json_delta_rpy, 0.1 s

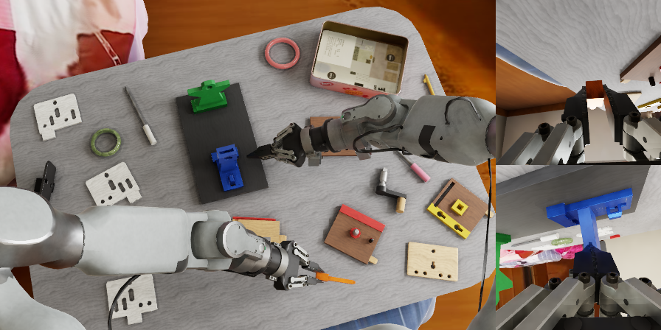R 508 -52 99, 16 88 -45, -96 26 15, 0. L 228 -117 101, -28 -65 -71, 92 -40 0, 14. Camera 106 63 1254, 31 -9 -95, -26 -97 0

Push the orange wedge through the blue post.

{"right": {"position": {"x": -1.1, "y": 1.3, "z": 1.6}, "rotation": {"roll": -0.2, "pitch": 0.1, "yaw": -0.2}}, "left": {"position": {"x": 5.0, "y": 2.3, "z": 1.1}, "rotation": {"roll": -0.1, "pitch": -0.2, "yaw": 0.5}, "grip": 0.00}}
